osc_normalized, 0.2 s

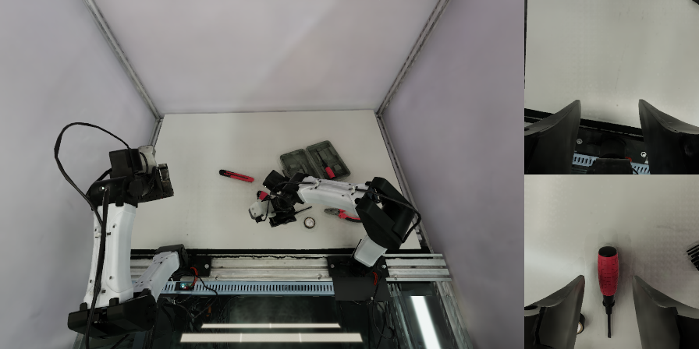R 175 -46 32, -12 32 -94, 93 38 1, 50. L 196 345 208, 55 12 -82, 21 -98 0, 60. Camera -120 2 851, 51 2 -86, 0 -100 -3

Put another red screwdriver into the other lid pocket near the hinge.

[0.001, -0.001, 0.002, 0.003, -0.002, 0.000, -0.15, 0.000, 0.000, 0.000, 0.000, 0.000, 0.000, -0.37]
